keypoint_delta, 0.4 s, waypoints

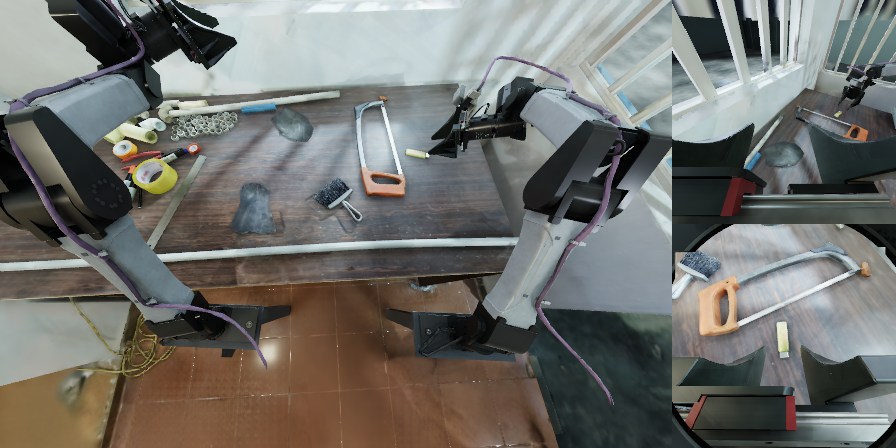R 291 506 443, -84 47 28, 33 2 94, 57. L -248 262 532, 80 -11 59, 59 -3 -81, 87. Camera 571, -1 94 34, 100 1 0

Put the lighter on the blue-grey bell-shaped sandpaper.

R479533506499502497503503505 L500500500499500500499500500
